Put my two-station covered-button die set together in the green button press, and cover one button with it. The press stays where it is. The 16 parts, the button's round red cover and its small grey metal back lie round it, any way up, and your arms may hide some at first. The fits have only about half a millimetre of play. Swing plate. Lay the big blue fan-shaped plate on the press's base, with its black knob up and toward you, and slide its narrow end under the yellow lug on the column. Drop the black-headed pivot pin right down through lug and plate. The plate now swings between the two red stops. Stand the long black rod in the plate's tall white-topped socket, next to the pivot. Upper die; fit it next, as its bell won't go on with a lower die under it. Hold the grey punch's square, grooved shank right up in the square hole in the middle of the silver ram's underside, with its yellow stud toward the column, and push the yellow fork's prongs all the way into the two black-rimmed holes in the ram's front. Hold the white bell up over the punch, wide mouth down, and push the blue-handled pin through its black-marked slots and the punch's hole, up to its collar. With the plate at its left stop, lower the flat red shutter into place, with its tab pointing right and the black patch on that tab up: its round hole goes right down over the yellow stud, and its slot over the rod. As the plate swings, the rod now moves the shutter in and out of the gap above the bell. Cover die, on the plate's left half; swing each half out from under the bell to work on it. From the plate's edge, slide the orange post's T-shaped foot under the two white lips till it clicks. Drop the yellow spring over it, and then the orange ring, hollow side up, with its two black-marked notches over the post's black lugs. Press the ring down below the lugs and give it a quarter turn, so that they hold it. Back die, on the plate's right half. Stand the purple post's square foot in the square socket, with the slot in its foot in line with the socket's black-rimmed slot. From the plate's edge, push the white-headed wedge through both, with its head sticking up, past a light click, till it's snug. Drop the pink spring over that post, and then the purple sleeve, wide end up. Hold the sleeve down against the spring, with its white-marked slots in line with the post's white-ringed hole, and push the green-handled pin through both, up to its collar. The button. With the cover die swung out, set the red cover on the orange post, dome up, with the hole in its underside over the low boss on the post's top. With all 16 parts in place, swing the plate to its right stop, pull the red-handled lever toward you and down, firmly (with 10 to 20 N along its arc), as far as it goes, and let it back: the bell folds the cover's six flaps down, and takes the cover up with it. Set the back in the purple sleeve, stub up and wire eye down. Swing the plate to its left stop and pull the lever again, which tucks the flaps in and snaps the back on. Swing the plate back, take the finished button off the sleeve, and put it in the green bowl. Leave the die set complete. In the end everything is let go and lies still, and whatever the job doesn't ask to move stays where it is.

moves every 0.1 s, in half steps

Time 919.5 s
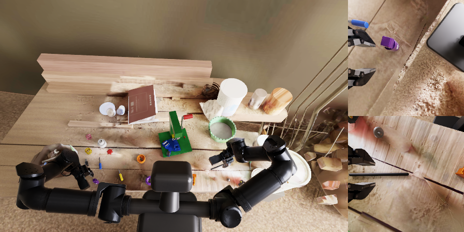C556 R596809360499600500462500593036e624684319 L374809331501600500418501442044e378686285

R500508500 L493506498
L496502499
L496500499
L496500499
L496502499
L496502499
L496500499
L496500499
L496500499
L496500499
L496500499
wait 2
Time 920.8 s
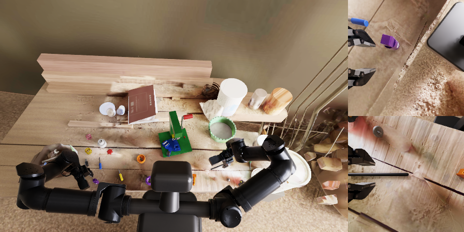C556 R596810360500600499462500592036e624684320 L373810331501600500418500442044e378687285

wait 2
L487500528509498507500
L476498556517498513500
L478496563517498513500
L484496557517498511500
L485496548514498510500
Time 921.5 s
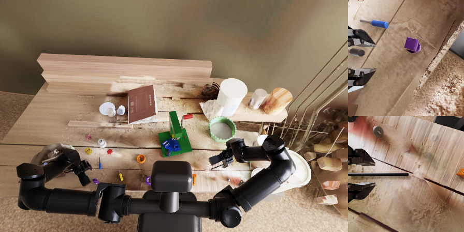C556 R596810360500600499462500592036e624684320 L368809343490599512420499440044e378689285

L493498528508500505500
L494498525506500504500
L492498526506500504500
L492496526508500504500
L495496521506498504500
